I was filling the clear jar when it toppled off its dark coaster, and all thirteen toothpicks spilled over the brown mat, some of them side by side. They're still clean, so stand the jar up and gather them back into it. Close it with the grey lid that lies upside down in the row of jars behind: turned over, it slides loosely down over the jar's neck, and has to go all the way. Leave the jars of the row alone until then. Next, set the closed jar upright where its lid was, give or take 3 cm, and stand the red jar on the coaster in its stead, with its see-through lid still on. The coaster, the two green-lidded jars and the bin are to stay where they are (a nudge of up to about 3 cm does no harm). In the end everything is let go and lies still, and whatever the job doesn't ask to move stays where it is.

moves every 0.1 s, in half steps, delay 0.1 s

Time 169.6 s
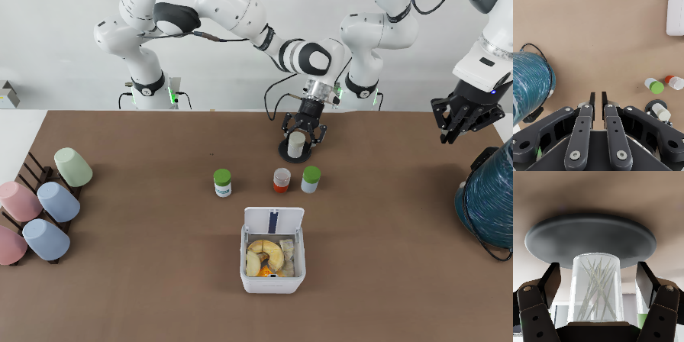C554 R538717434470571437590501457075e454610475 L602630371501600497401501513012e604582491

R492494502
R492500502
R492504504
R492504504
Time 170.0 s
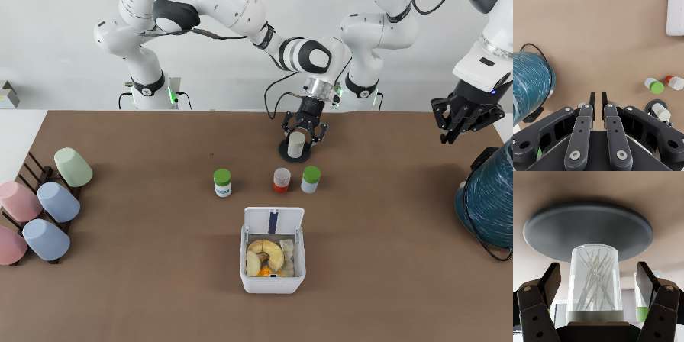C554 R538716434470571436591500457075e453609476 L602630371501600497401501513012e604582491

R494502504
R496500502
hold
hold
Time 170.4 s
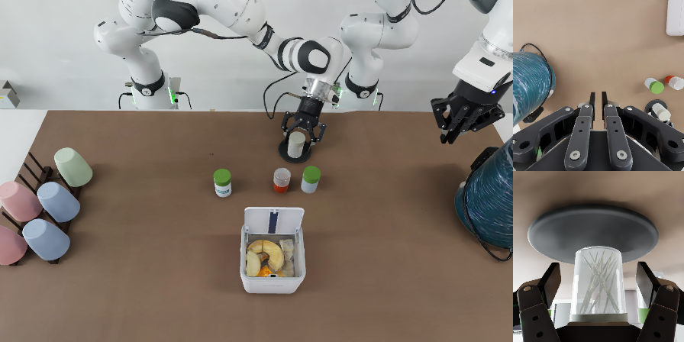C554 R537716434470571436591500458075e453609476 L602630371501600497401501513012e604582491

hold
hold
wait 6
R500502504500500500460
R500500504500500500460
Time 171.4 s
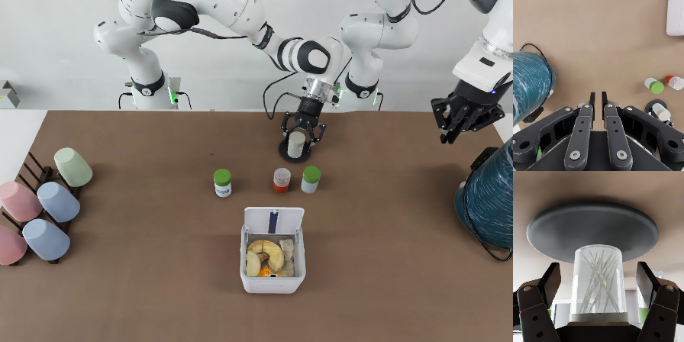C554 R537716434470571436591500458073e453609476 L602630371501600497401501513012e604582491

R500500502500500500460
R500500502500500500460
R502492502500500500460
R502484502500500500460
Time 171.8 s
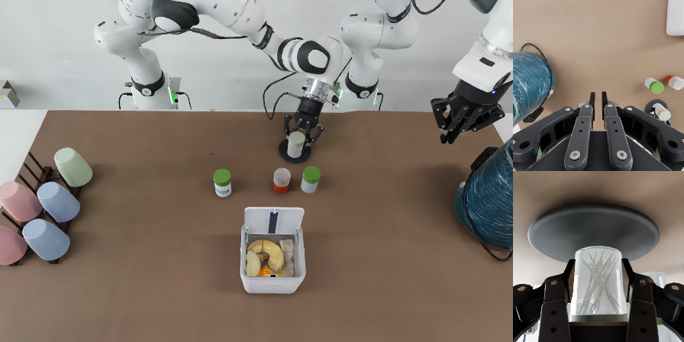C554 R537716434470571436591500458046e452608476 L602630371501600497401501513012e604582491

R488464494500490500460
R476446484500480500490
R436444458500462502490
R398446431498446504490
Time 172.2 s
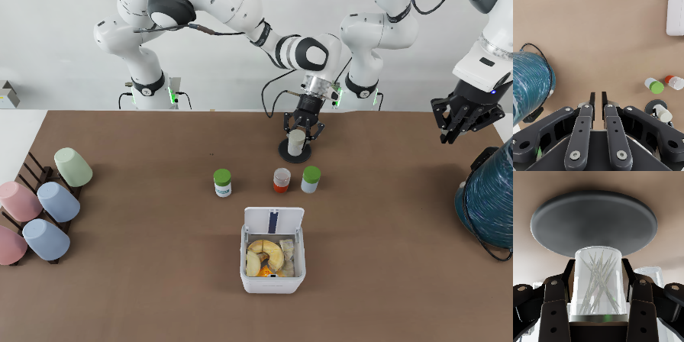C554 R536712433475573436593499463046e447603477 L602630371501600497401501513012e604582491

R368460409496442504490
R353472399492440506490
R355486391490442506490
R365494387490444506490
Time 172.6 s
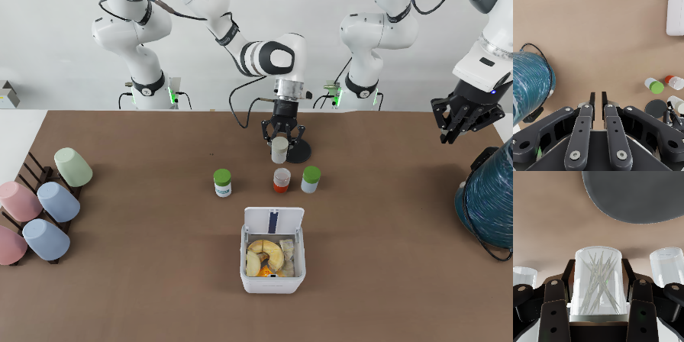C554 R520710421491574433599498485046e432592480 L602630371501600497401501513012e604582491

R397504385492456506490
R425510384492468508490
R468508414492478506490
R502508444494484506490
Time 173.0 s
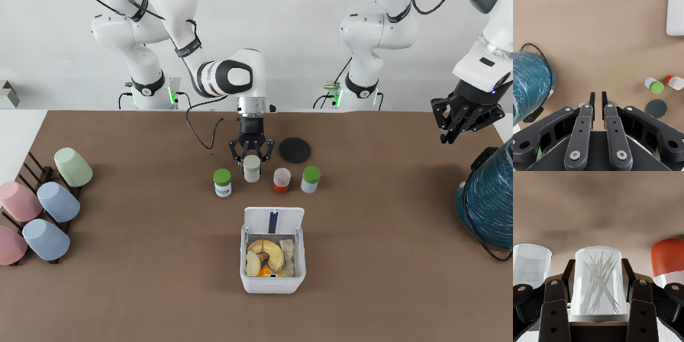C554 R499712402503572431600498503045e421586484 L602630371501600497401501513012e604582491

R524508470494486504490
R532510480496486504490
R532512480496488502490
R532514480496490502490
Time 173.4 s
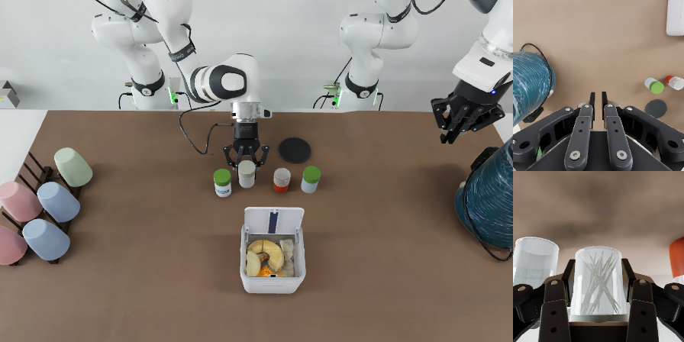C554 R498713401503572431600499504045e420587482 L602630371501600497401501513012e604582491

R532514478496490502490
R532514478494490502490
R532514476494490502490
R532512476494492500490
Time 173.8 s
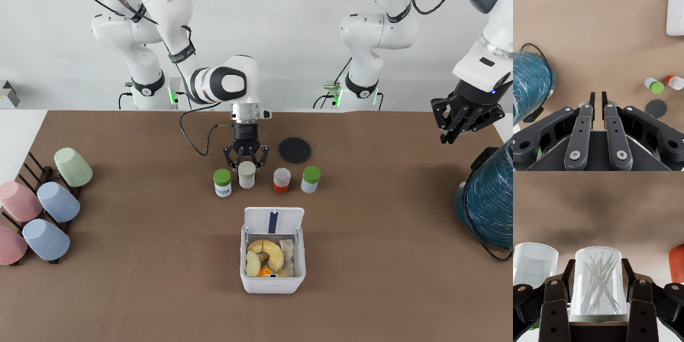C554 R498714402504573432600500506045e420587481 L602630371501600497401501513012e604582491

R532512474494492500490
R532512474494494500490
R532514472494494500490
R530514472494494500490
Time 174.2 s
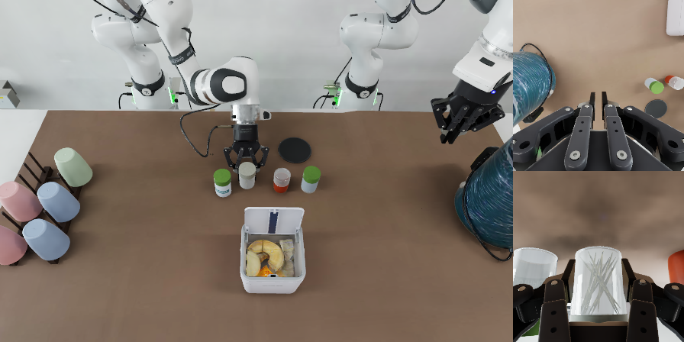C554 R498716402504573432600500506045e420588480 L602630371501600497401501513012e604582491

R530512472492494500490
R530510472492494500490
R530508472492494500490
R530504472492494500490
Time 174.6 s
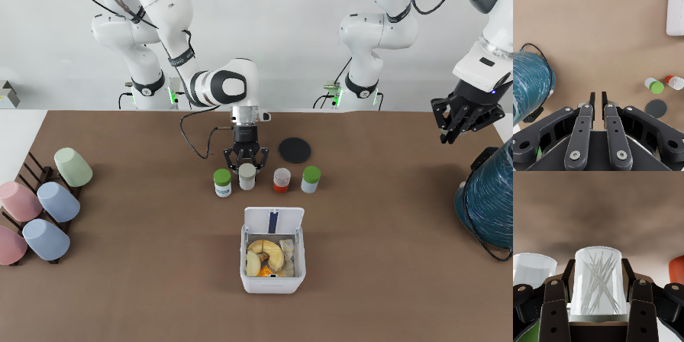C554 R498717402504573432600500506045e421588479 L602630371501600497401501513012e604582491

R530504472492494500490
R530502472492496500490
R532502472492496500490
R528504476494496500490
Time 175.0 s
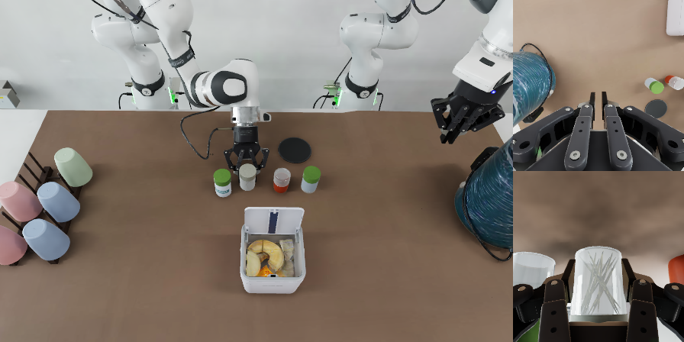C554 R499717401505572431600500507045e421589478 L602630371501600497401501513012e604582491

R520506484
R510506492
R502502496
hold
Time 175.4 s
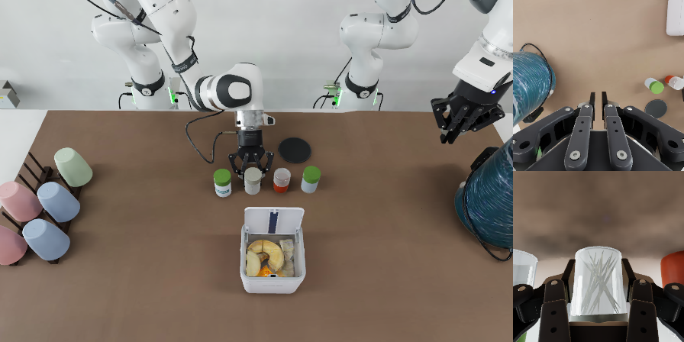C554 R502717398506571430600500508045e422590476 L602630371501600497401501513012e604582491

R496500504
R496500504
R496500504
R496500506
R496500506
R496500506
R496500506
R496500504
R496500504500500500525
R496498504500500500525
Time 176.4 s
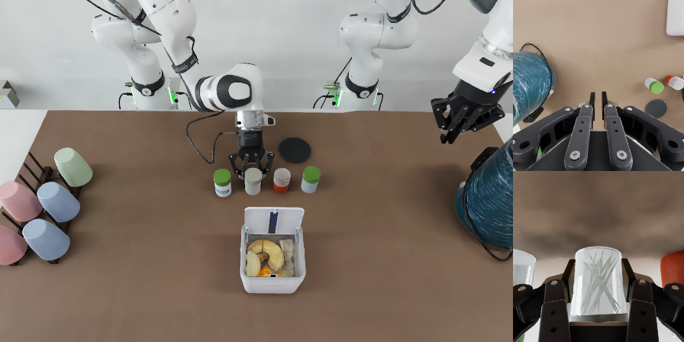C554 R502717398506571430600500509045e422591475 L602630371501600497401501513012e604582491

R494496508500500500525
R496492510500500500518
R498478518498500500506
R500466528
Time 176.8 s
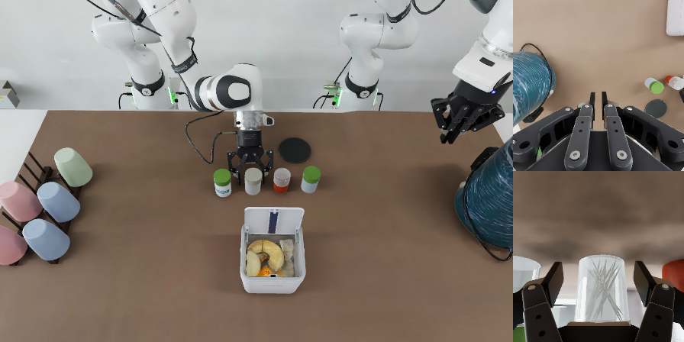C554 R501719400505572430600501509070e422590476 L602630371501600497401501513012e604582491

R502446550
R500428568
R528420576498504498492
R552416574498504500492
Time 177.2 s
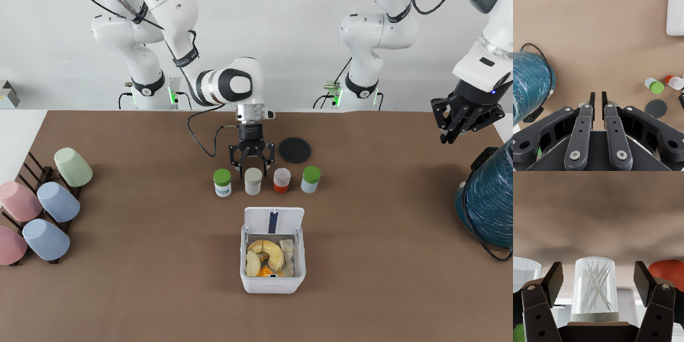C554 R504715408506572431600500509070e423588481 L602630371501600497401501513012e604582491

R586444546496504502493
R606476517
R596508490
R582536474506504502500
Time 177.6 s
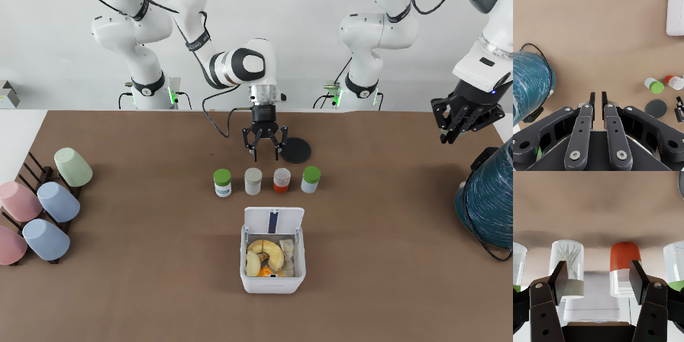C554 R514708415507568427600500509063e425587486 L602630371501600497401501513012e604582491

R552542470510504502500
R532534472508504502500
R520516476506502504500
R516500482
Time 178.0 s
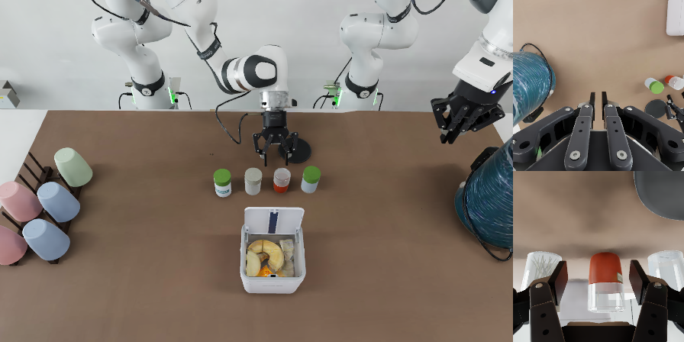C554 R521714413505571430600499506063e429591479 L602630371501600497401501513012e604582491

R516492486
R514490488
R510494490
R506502496
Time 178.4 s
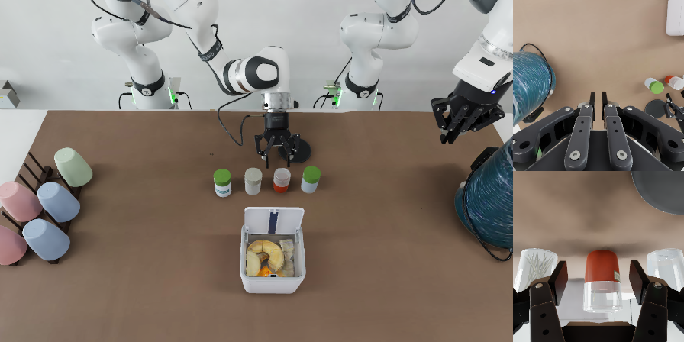C554 R522712411505570429600500507063e430592477 L602630371501600497401501513012e604582491

R504506502
R502506504
R500504504
hold
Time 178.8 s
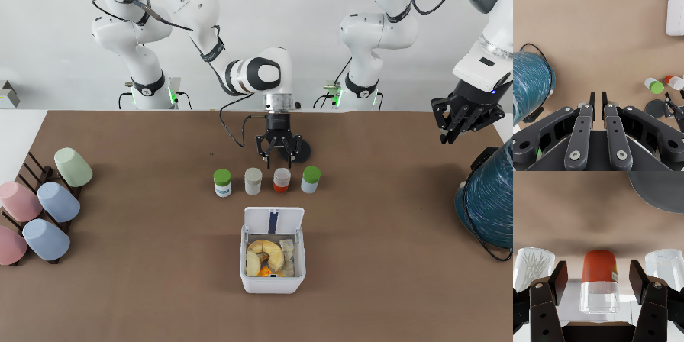C554 R523713411504571430600501507063e430593477 L602630371501600497401501513012e604582491

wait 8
R498502488
R500508478
R502518458
R506528440
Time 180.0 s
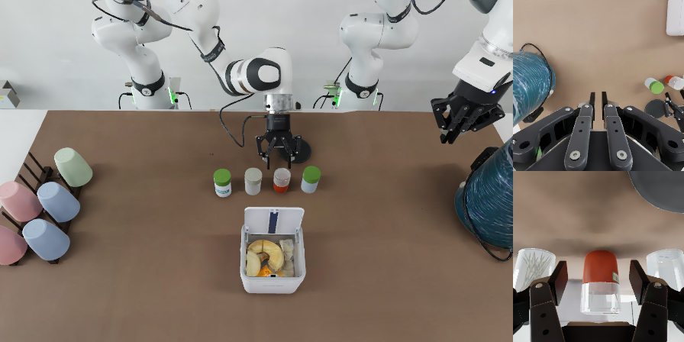C554 R522713410504571430600501506063e430594475 L602630371501600497401501513012e604582491

R508532434
R514534436
R516528450498494498500
R518522462498492498500
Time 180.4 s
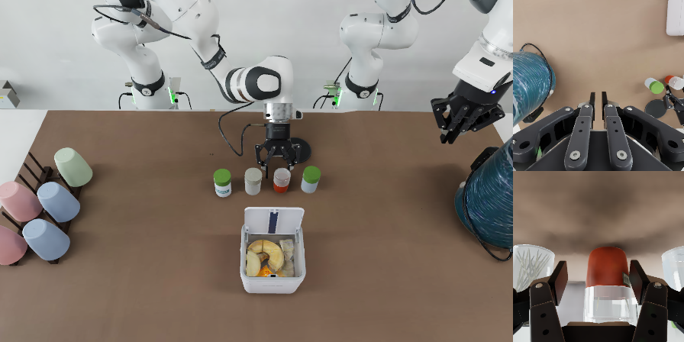C554 R521716402501572431600502504063e431596472 L602630371501600497401501513012e604582491

R518514474496492496500
R516508482496492496500
R514506488496492496500
R512506490496492498500
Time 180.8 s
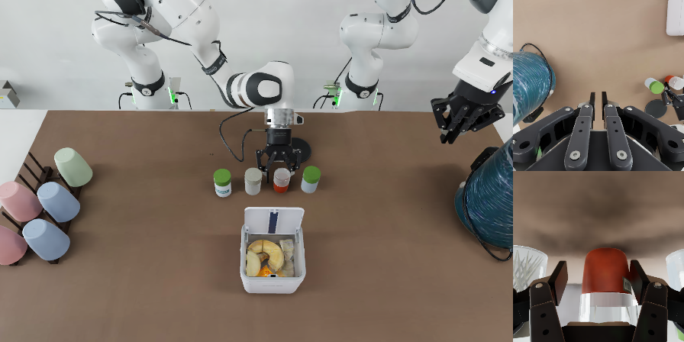C554 R522717400501572431600502504063e431598470 L602630371501600497401501513012e604582491

R512506490496492498500
R512506490496492498500
R512508492498494496500
R508506494
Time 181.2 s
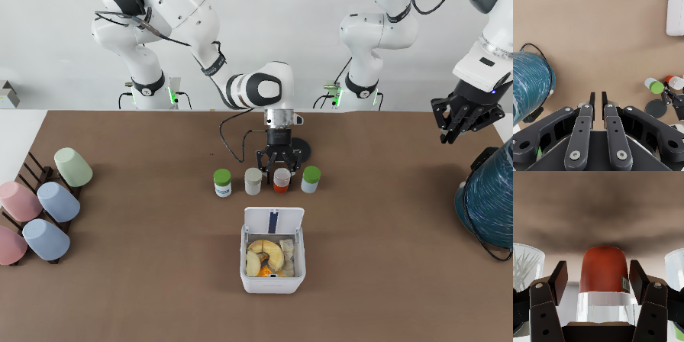C554 R523717399503571430600502506063e431598469 L602630371501600497401501513012e604582491

R506504498
R504500500
R504498502
hold
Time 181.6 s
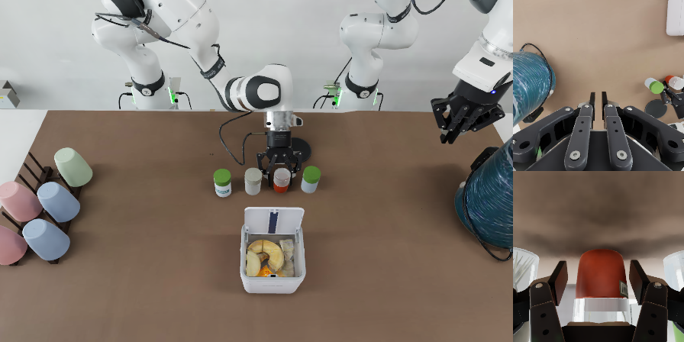C554 R523718398505571430600501507063e431599469 L602630371501600497401501513012e604582491

hold
hold
hold
hold
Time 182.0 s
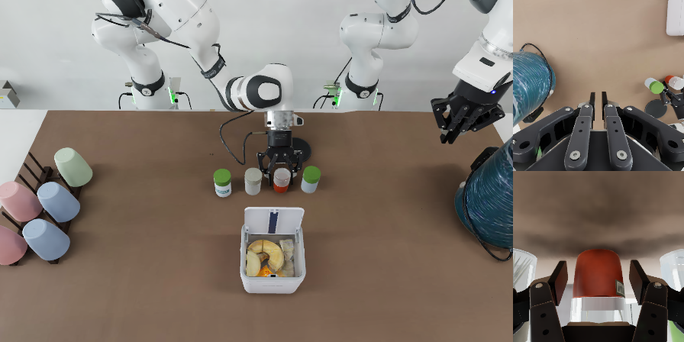C554 R524718399505571430600500507063e432599469 L602630371501600497401501513012e604582491

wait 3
R498498500500500502460
R498498500500500502460
R498498500500500502460
R498500500500500502460
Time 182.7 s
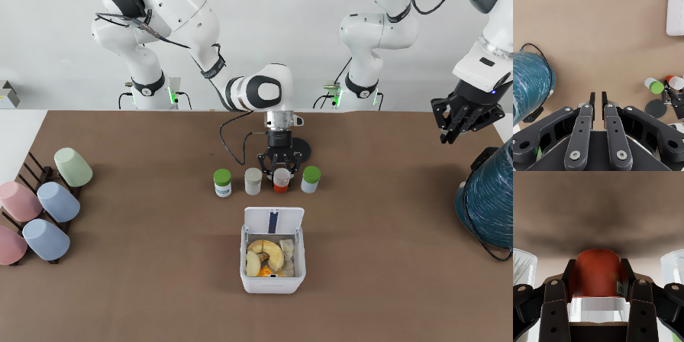C554 R524718399505571430600500507044e432599469 L602630371501600497401501513012e604582491

R496492504500500502460
R496484506500500502460
R498468532500504502460
R500454556500508502490
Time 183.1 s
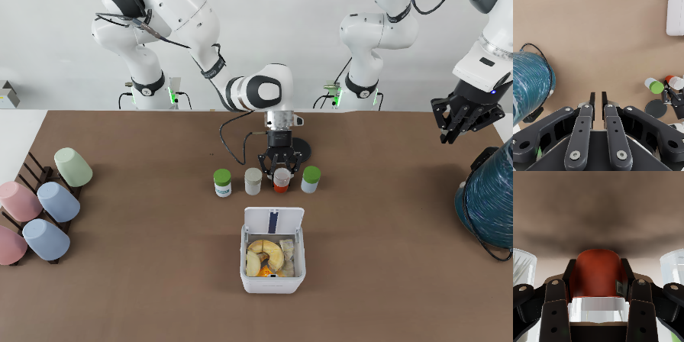C554 R524717399505571430600500507044e432598470 L602630371501600497401501513012e604582491

R509442604500518502490
R515438644500526502490
R527448668498532504490
R535462676498534504490
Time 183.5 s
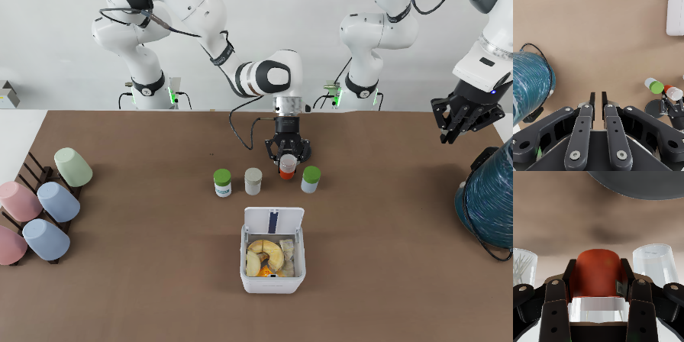C554 R530712412501571430600499500044e435597474 L602630371501600497401501513012e604582491

R533490648500532502490
R533512614502528502490
R522528564506520502490
R510540530510514502490
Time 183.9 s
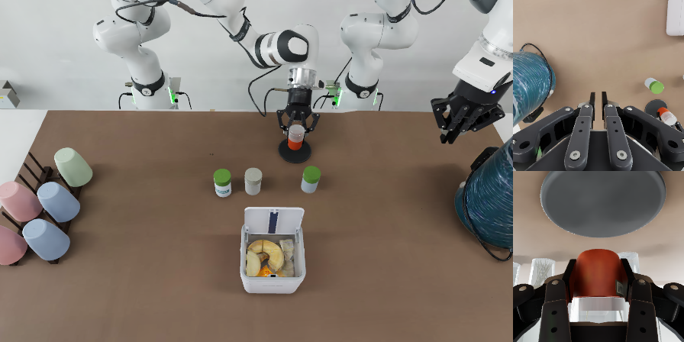C554 R537707436491568427599499487044e442596482 L602630371501600497401501513012e604582491

R500542508510512502490
R492536502510510502490
R492526502508508502490
R492520506506506502490
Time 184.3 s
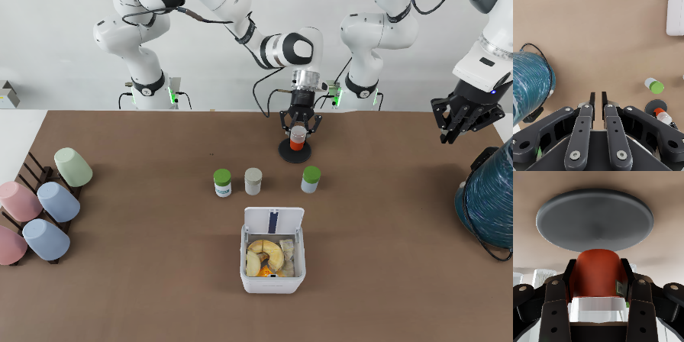C554 R538712436490569429599500485044e445599480 L602630371501600497401501513012e604582491

R494518508506506502490
R494518508504506502490
R494518506504506502490
R494520506504504502490
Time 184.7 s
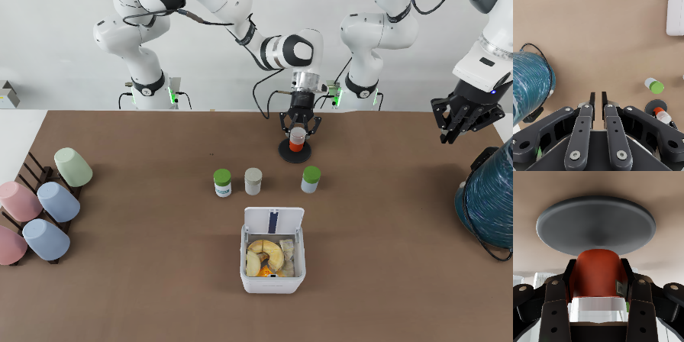C554 R538713436489570429599500485044e445600480 L602630371501600497401501513012e604582491

R496520506504504502490
R496520506
R498520506
R500518504
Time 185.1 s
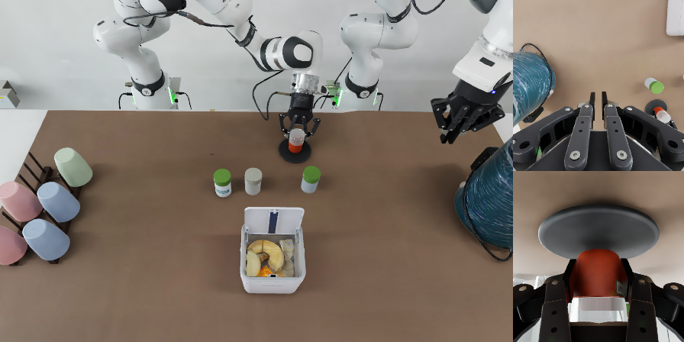C554 R537715436488570430599500484044e446601479 L602630371501600497401501513012e604582491

R500516504
R500516504
R500514504
R500512504
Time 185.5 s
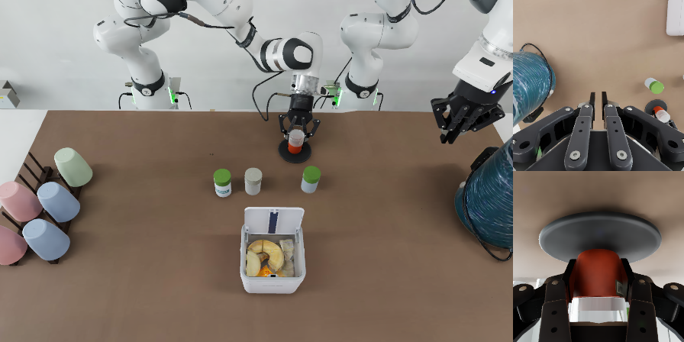C554 R537716436488570430599501484044e446601479 L602630371501600497401501513012e604582491

R502510502
R502508502
R502506502
R500506502
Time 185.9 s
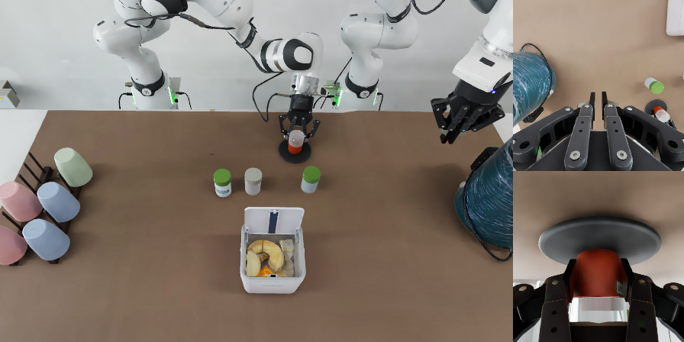C554 R537717437488571430599501483044e447601479 L602630371501600497401501513012e604582491

R500506502
R500506502
R500504502
R500504502
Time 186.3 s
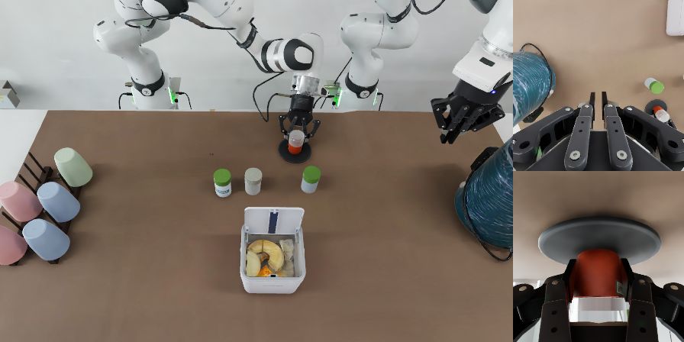C554 R537717437487570430599501483044e447602479 L602630371501600497401501513012e604582491

R500504502
R500504502
R500504502
R500504502
R500504502
R500502502502500500527
R500498502502500500527
R500496506502500500527
R502492510502500498518
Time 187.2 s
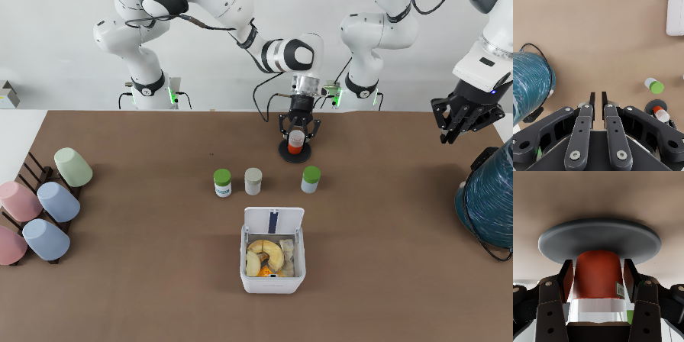C554 R537718437487571431598501483064e447602478 L602630371501600497401501513012e604582491

R504476522500500498507
R504462536
R504444552
R502430562
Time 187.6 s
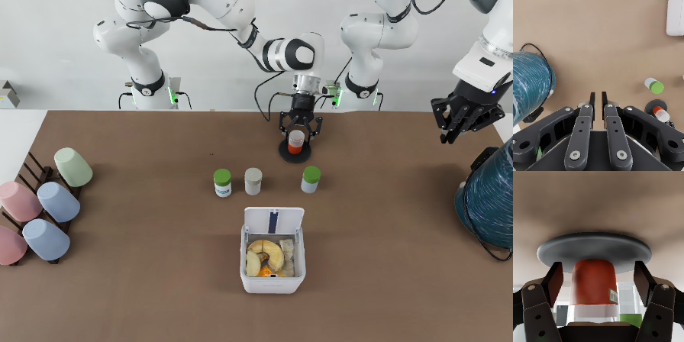C554 R539718440488572431599500483071e448602478 L602630371501600497401501513012e604582491

R498404564
R494384562494502502500
R490362558494502502500
R488352556494500504500
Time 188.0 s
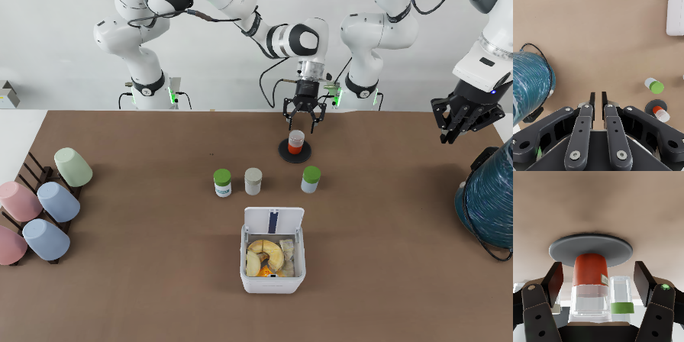C554 R543708451488573433598499481071e447599483 L602630371501600497401501513012e604582491

R484368544494498506500
R482388534494496506500
R478424518494496506500
R476450506496498506500
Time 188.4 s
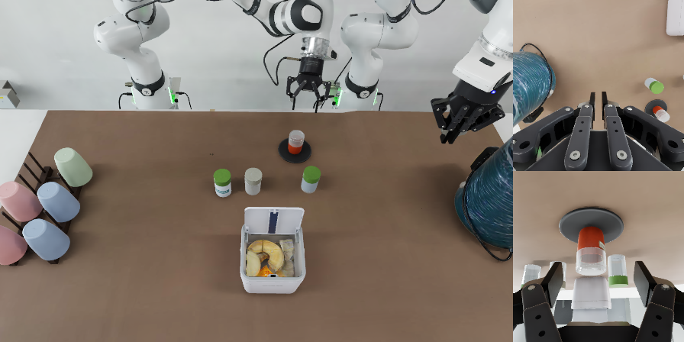C554 R544695457489573432598498482071e444595488 L602630371501600497401501513012e604582491

R474466500496498506500
R474472500496498506500
R476472500496498506500
R476472500496498506500
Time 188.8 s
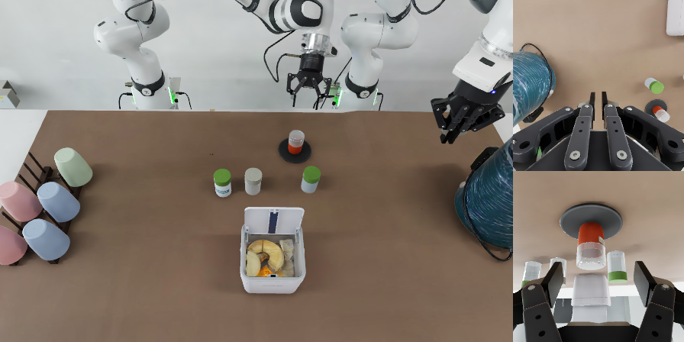C554 R544694458488572432598499482071e443594489 L602630371501600497401501513012e604582491

R478470500496498504500
R482472498
R486476498
R490484498
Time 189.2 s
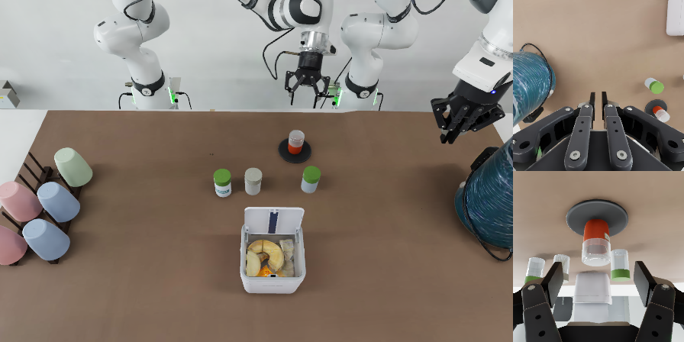C554 R541691458487572431598501482071e442592491 L602630371501600497401501513012e604582491

R498494498
hold
R508508500
R508508502
